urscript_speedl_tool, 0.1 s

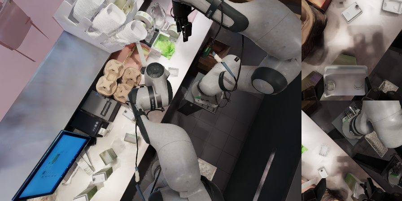R 147 717 437, 17 92 -36, 27 -39 -88, 74. L 16 969 231, 0 100 0, 100 1 7, 70. Camera 1210, 0 98 18, 100 0 0

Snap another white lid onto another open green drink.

speedl(in_tool([0.000, 0.000, 0.000, 0.00, 0.00, 0.00]), a=5) # right
rq_move(44) # right
speedl(in_tool([-0.028, -0.025, 0.005, 0.00, 0.01, 0.30]), a=5) # left
rq_move(168) # left
